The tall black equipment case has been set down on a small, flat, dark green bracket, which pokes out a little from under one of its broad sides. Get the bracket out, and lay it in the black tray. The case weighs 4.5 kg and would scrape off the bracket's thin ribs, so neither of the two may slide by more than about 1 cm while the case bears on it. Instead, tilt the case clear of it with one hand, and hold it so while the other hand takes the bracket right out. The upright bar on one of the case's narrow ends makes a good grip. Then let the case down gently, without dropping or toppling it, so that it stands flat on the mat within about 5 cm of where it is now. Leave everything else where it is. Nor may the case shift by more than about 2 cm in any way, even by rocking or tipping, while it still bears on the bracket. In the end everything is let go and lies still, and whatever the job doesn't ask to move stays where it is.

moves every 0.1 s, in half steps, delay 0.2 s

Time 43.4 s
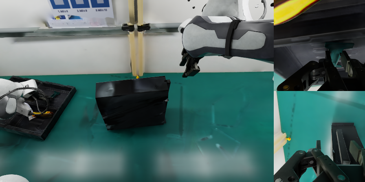C549 R545616379484596522504523403055e582530251 L360691405522585548410499543024e341586273

R546560465481490487500 L509510511
R544574465481492487500 L506506504
R542584467481492485500
R542588467481492485500 L500498496
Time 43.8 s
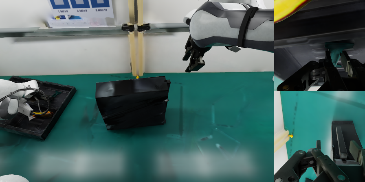C549 R546611379482596522504523403055e583530249 L361693407524584549410500543024e340589274

R542588467481492485500 L498496494
R542588467481492485500 L499496492
R540580474485492487500 L499498492
R527562486489494489500 L497498492
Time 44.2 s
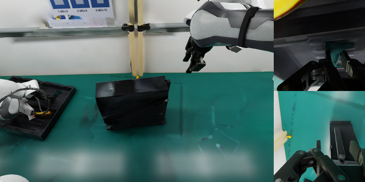C549 R548613377483597519505520402055e583530249 L361693408524584549410501543024e340590274

R514536495494496494500 L497498492
R504510502 L497498492
R498494504 L498498494
R496486504 L500498494
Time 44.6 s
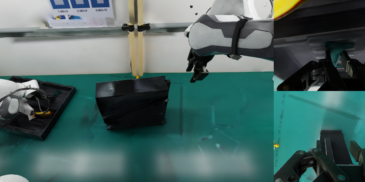C549 R552623374488599512509513401055e582530252 L361693408524584549410501543024e340590274

R496486504 L502498494
R496488502 L502498494
R496490500 L502498494
R496494498 L500496496
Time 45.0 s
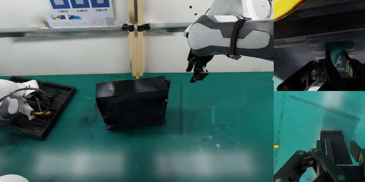C549 R552622375488599513509514401055e581530252 L361693408524584549410501543024e340590274

R498496496 L498498496
R498498496
R498498496
R500500496
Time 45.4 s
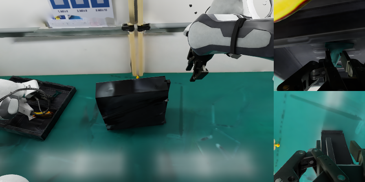C549 R552621375488598513509514401055e582530252 L361693407524584549410500544024e340589273

R500502496
R500502496
R500504496
R500504496
R500504496
R500502496
hold
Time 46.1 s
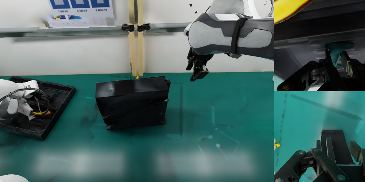C549 R552621375488598513509515402055e582530252 L361693407524584548410500544024e340589273

hold
hold
L502500504502498500521
L502500504502498500521
L502500504502498500521
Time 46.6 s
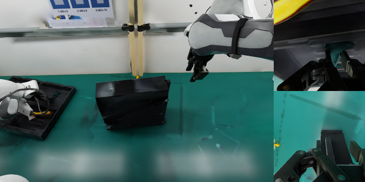C549 R552621375488598513509514401055e582530252 L361693406524584548410500544024e340589273

L502498504502498500513
hold
hold
hold
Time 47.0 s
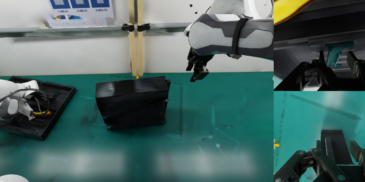C549 R552621374488598513509514401055e582530251 L361693407524584549410500544045e340589273

hold
hold
hold
hold
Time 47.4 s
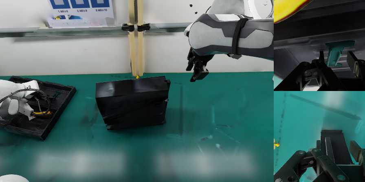C549 R552621374488598513509514401055e582530251 L361693407524584549410500544045e340589274

hold
hold
L500496498
L500490498
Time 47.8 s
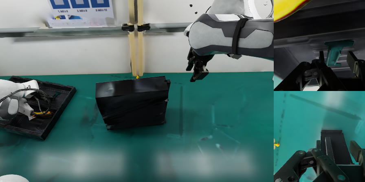C549 R552621374488598513509514401055e582530251 L361693407523584549410500543045e340589274

L500474498
L500458498
L499432492
L495414482
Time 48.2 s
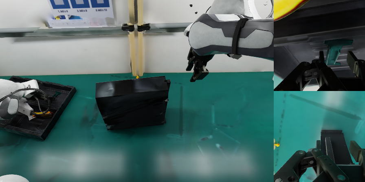C549 R552621374488598513509514401055e582530251 L361691407523584550410499543045e340587273

L490402467
L487396457494502496500
L487402453494502496500
L489408455496504496500e510444439
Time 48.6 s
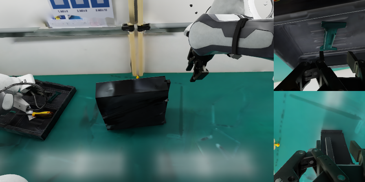C549 R552621374488598513509514401055e582530251 L360680407522583551409498542045e341582270

L494430464498504496500e509456452
L496450472498506498500
L499470480498506498500
L501480488498506496500
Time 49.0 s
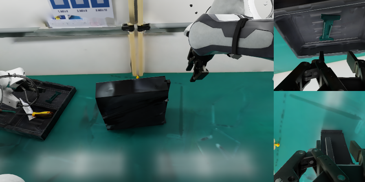C549 R552621374488598513509514401055e582530251 L358668403521584550409499541045e342575262

L500484494500506496500
L498486496500506496500
L498486496500506496500
L498484496500506496500
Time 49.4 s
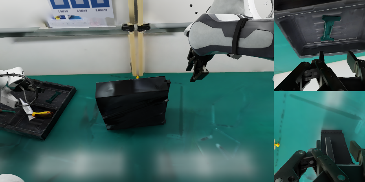C549 R552621374488598513509514401055e582530251 L358667401521584549409499541045e343573261

L496486498500506496500
L496490500
L498496502
L502500504
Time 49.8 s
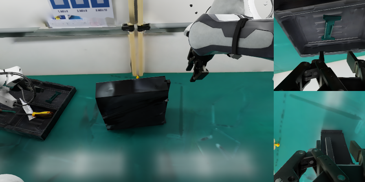C549 R552621374488598513509514401055e582530251 L358665400523584548410500543045e343573260

L504502506
L506502506
L506502506
L504502506
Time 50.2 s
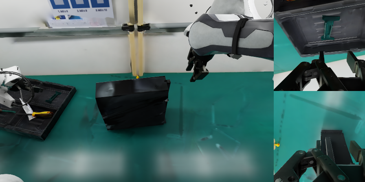C549 R552621374488598513509514401055e582530251 L357664400523584548410500543045e342573259

L504502506
L504502506
L502502504
L500500504
L498500504
L496498504
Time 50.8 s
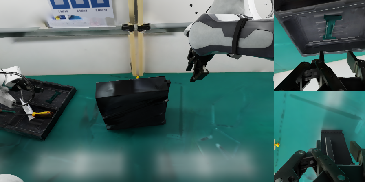C549 R552621374488598513509514401055e582530251 L358665400524584548410501544045e342573259

L496498504
hold
hold
hold
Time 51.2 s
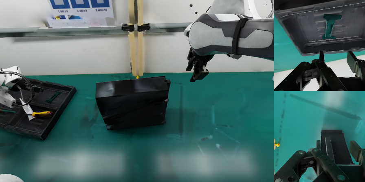C549 R552621375488598513509514401055e582530251 L358665401525584549410501544045e342574259

hold
hold
hold
hold
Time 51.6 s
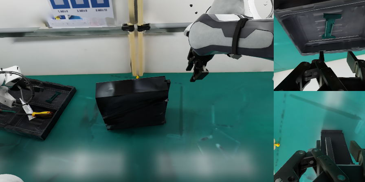C549 R552621375488598513509514401055e582530251 L358664401525584549410501544045e342574260

hold
hold
hold
hold
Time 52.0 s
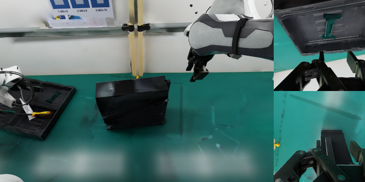C549 R552621375488598513509514401055e582530251 L358665401524584549410501544045e342574260

hold
hold
hold
hold
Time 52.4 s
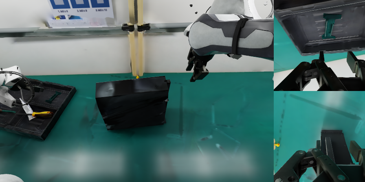C549 R552621375488598513509514401055e582530251 L358665401524584549410501544045e342574260

done
